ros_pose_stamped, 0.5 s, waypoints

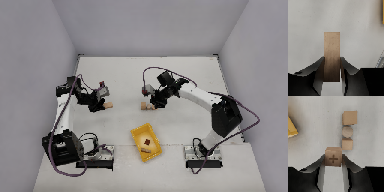R 254 -45 115, -1 58 -82, 100 -2 -3, 30. L 226 260 168, 26 -65 -71, -92 -38 1, 30. Camera -169 29 963, 50 0 -87, 0 -100 0
right_pose: {position: {x: 0.2539, y: -0.0449, z: 0.1154}, orientation: {x: -0.683, y: -0.664, z: -0.206, w: 0.222}}
right_gripper: {position: 0.0301}
left_pose: {position: {x: 0.2255, y: 0.2603, z: 0.1684}, orientation: {x: 0.770, y: -0.513, z: 0.312, w: 0.216}}
left_gripper: {position: 0.0297}

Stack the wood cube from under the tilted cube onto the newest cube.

right_pose: {position: {x: 0.2838, y: -0.0431, z: 0.0926}, orientation: {x: -0.670, y: -0.670, z: -0.226, w: 0.227}}
right_gripper: {position: 0.0000}
left_pose: {position: {x: 0.2255, y: 0.2598, z: 0.1682}, orientation: {x: 0.769, y: -0.514, z: 0.314, w: 0.215}}
left_gripper: {position: 0.0000}
